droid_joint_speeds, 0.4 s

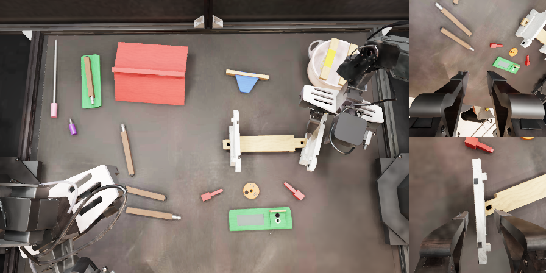R joints -48 2 37 26 68 -135, 131 -237 74, -47 16 -87, 31 95 1, 31. L joints -4 -16 19 4 72 57, -1 141 243, 0 -31 -95, 49 -83 27, 23. Camera 4 -1 705, 20 1 -98, -1 -100 -1

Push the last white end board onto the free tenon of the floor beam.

[0.00, 0.00, 0.00, 0.00, 0.00, 0.00, 0.49, 0.00, 0.00, 0.00, 0.00, 0.00, 0.00, 0.59]
